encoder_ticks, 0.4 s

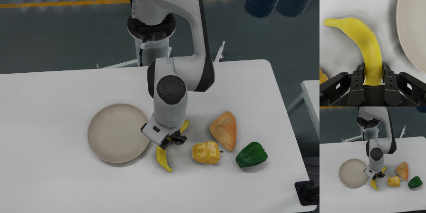R joints -3 35 -3 -109 3 144 -1, 622 -53 21, -1 1 -100, -78 -63 0, 28. Camera 930 -149 859, -46 10 -88, 19 98 1
2019,2448,2019,805,2088,3683,2032,28

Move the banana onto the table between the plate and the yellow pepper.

2015,2449,2020,805,2077,3692,2031,0
